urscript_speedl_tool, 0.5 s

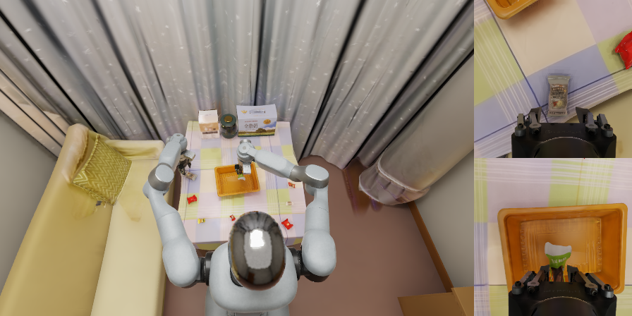R 8 1298 697, -11 99 11, -99 -10 -7, 29. L -329 1351 748, 0 100 0, -40 0 -91, 60. Camera 1415, -1 85 53, 100 1 0

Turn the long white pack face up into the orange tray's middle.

speedl(in_tool([0.008, -0.012, 0.157, 0.12, -0.16, -0.14]), a=5) # right
rq_move(235) # right
speedl(in_tool([-0.001, 0.000, 0.000, 0.00, 0.00, 0.00]), a=5) # left
rq_move(105) # left
